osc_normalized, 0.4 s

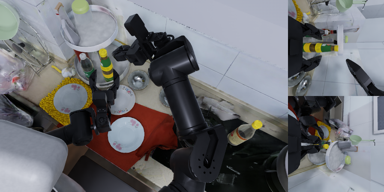R 541 129 318, -6 81 -58, 100 7 0, 0. L 515 182 195, 82 57 1, 57 -82 -2, 70. Camera 175 -227 974, 37 22 -90, 52 -86 0

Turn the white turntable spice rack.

[0.000, 0.000, 0.000, 0.000, 0.000, 0.000, 1.00, -0.035, -0.031, 0.001, 0.000, 0.000, 0.000, -0.51]
